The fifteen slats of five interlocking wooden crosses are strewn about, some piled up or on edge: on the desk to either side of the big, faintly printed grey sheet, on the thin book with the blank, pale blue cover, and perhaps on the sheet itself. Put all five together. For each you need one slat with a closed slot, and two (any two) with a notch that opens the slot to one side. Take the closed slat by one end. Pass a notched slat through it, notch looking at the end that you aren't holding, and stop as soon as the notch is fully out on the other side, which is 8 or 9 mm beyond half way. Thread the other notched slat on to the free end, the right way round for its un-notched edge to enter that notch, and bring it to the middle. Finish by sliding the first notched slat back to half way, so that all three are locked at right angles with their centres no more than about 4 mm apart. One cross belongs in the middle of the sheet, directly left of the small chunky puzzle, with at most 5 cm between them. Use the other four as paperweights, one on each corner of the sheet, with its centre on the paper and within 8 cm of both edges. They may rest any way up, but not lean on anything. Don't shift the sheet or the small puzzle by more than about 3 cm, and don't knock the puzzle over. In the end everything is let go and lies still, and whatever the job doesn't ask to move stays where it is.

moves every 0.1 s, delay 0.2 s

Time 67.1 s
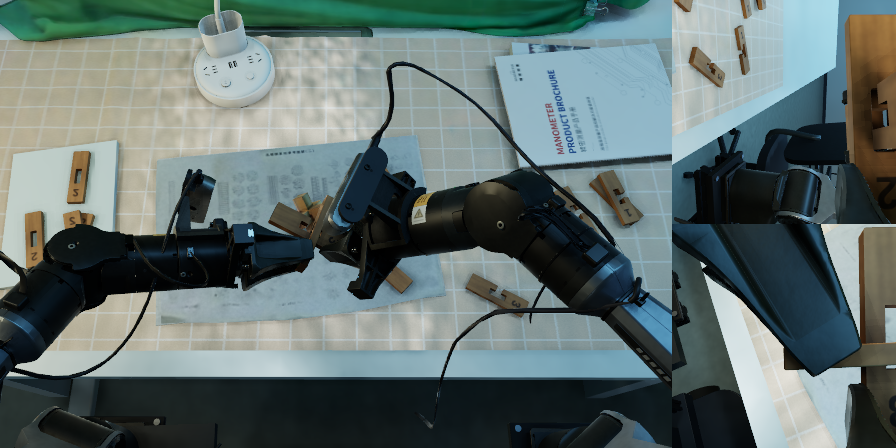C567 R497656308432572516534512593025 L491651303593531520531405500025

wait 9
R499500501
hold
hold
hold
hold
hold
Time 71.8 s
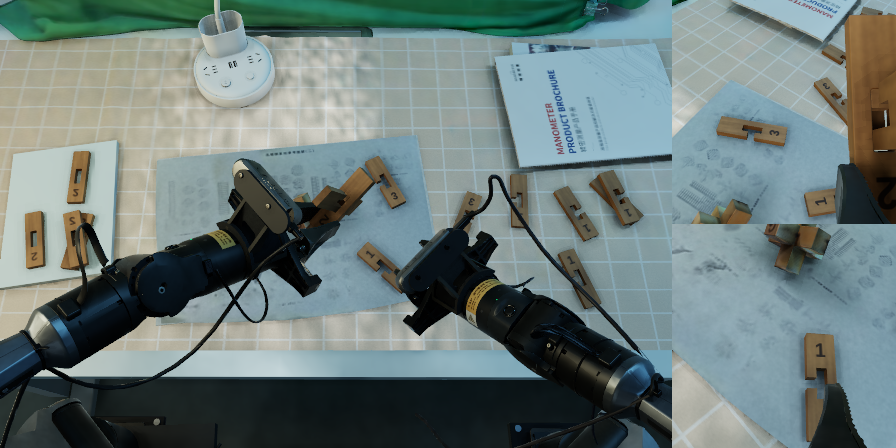C567 R524685313453565560568484572044 L497660317570545556558509419025

R508523495495499504500 L507508519541509523490
R505524491493498504500 L508507517541510522490
R500525488491497504500 L509505516541511522490
R498525487491497504500 L509503515541511521490
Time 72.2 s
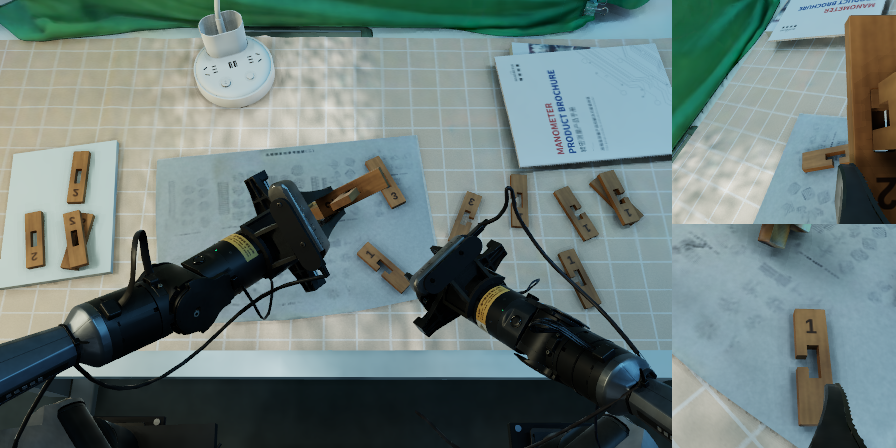C567 R528693313451565558569488571044 L498664324566535566541558429025

R496523491492498504500 L510502513541512520490
R495521493494498503500 L509502513541512520490
R495518498496499502500 L507502511539511518490
R496515502 L506502509536511516490
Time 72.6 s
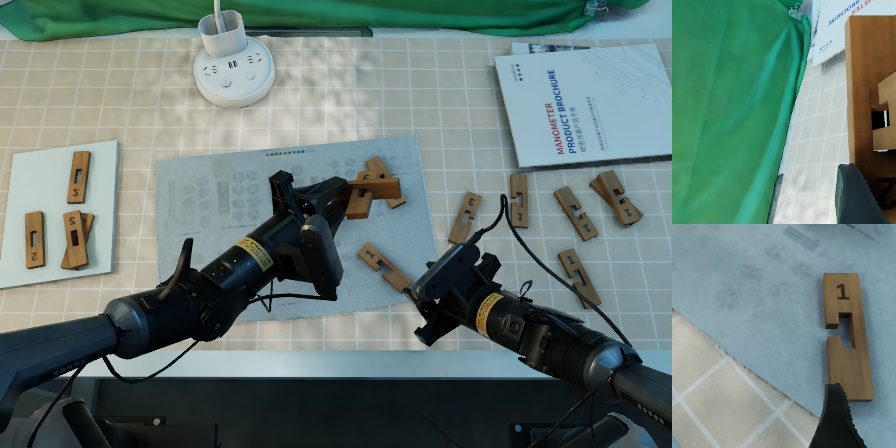C567 R527700310448568551568497573044 L501666328569521569518587455025

R497511503 L505503505528509512490
R498508503501501500500 L503502503522507508490
R499504502 L502502501513504504490
L500501500506502502490
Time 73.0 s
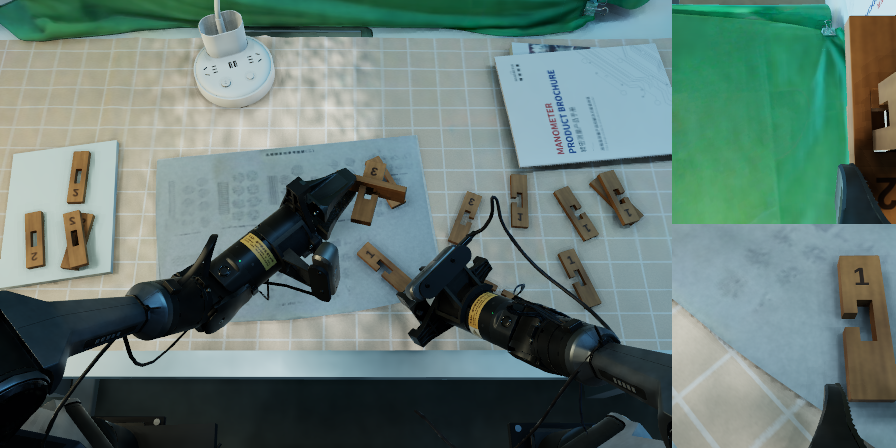C567 R525705311448570549568499573044 L503668332575507566497600492025

hold
R499500498
R499500498
R499500498
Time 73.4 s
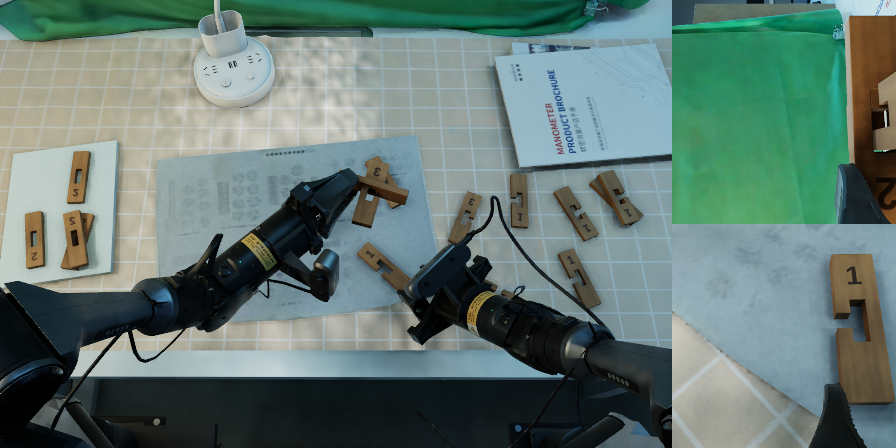C567 R526705312448569550569499572044 L503667332576505565496600497025

R500501498
hold
hold
hold
